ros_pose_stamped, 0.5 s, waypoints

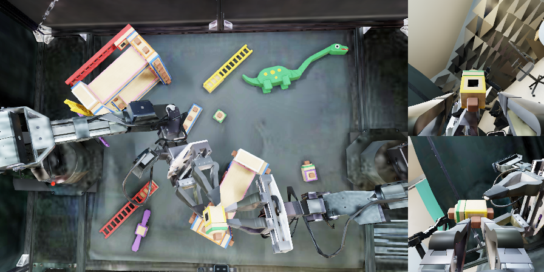R -106 -14 311, -7 97 22, 89 17 -43, 13. L -86 28 316, -87 -40 29, -46 43 -78, 54. Camera -6 5 862, 10 6 -99, 0 -100 -6
right_pose: {position: {x: -0.1057, y: -0.0136, z: 0.3110}, orientation: {x: -0.517, y: -0.348, z: -0.387, w: 0.680}}
right_gripper: {position: 0.0126}
left_pose: {position: {x: -0.0862, y: 0.0279, z: 0.3157}, orientation: {x: -0.152, y: -0.576, z: 0.513, w: 0.618}}
left_gripper: {position: 0.0535}

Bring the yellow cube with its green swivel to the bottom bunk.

right_pose: {position: {x: -0.1058, y: -0.0135, z: 0.3113}, orientation: {x: -0.516, y: -0.348, z: -0.387, w: 0.680}}
right_gripper: {position: 0.0000}
left_pose: {position: {x: -0.0912, y: 0.0242, z: 0.3213}, orientation: {x: -0.157, y: -0.573, z: 0.516, w: 0.617}}
left_gripper: {position: 0.0540}
